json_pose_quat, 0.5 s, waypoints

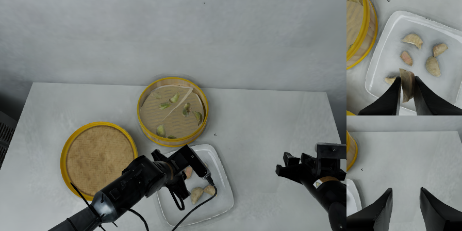R 304 -310 212, 68 -5 -73, -6 -100 1, 37. L 278 -11 129, 22 -31 -93, -80 -60 1, 15. Camera 149 0 777, 43 1 -90, 2 -100 -1
{"right": {"position": [0.304, -0.310, 0.212], "rotation": [0.017, 0.931, -0.023, 0.365], "gripper": 0.037}, "left": {"position": [0.278, -0.011, 0.129], "rotation": [0.091, 0.879, -0.436, 0.170], "gripper": 0.015}}

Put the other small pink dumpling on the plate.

{"right": {"gripper": 0.039}, "left": {"position": [0.217, -0.021, 0.083], "rotation": [0.071, 0.883, -0.442, 0.141], "gripper": 0.011}}
